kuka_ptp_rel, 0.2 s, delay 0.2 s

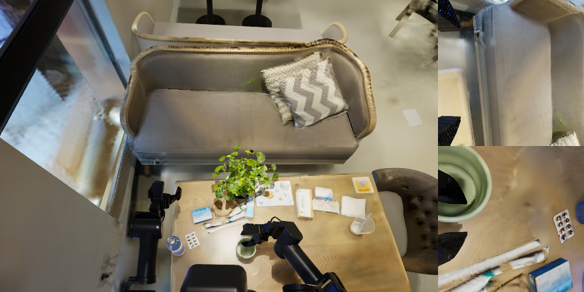R joints -4 -35 31 -91 20 12 61, 319 -143 61, -1 53 -85, 100 0 0, 38. L joints -9 11 -3 -103 6 54 -5, 573 234 207, 78 -10 -62, -15 -99 -2, 105. Camera 53 -20 1504, 50 -1 -87, -5 -100 -2

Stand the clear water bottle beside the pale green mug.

R: PTP_REL {A1 1.50, A2 -1.84, A3 -1.92, A4 -7.35, A5 -0.51, A6 4.76, A7 2.74}
R: GRIP(38.3)
